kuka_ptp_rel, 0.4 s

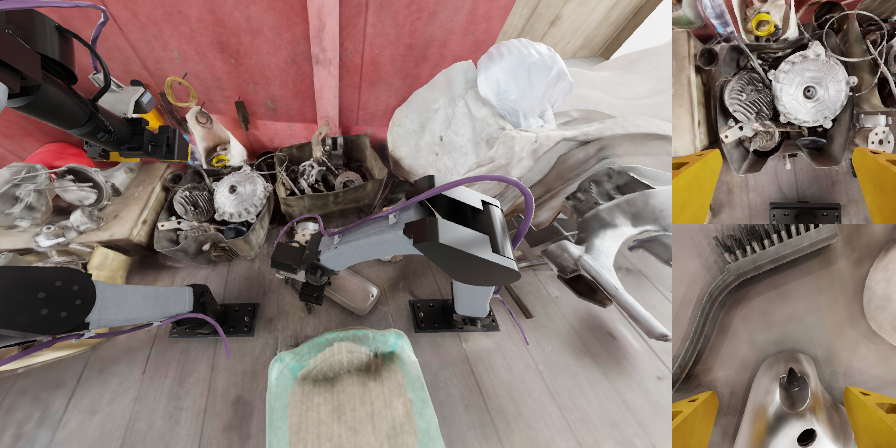R joints 76 115 68 -34 6 -2, 107 51 23, 14 11 -98, 97 -22 12, 85. L joints 12 77 97 -83 5 11, 272 356 349, 47 1 -88, 0 -100 -1, 93. Camera -81 -7 618, 54 0 -84, -2 -100 -1

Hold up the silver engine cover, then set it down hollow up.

R: PTP_REL {A1 0.20, A2 0.90, A3 -0.20, A4 0.71, A5 -0.08, A6 0.15}
R: GRIP(85.9)
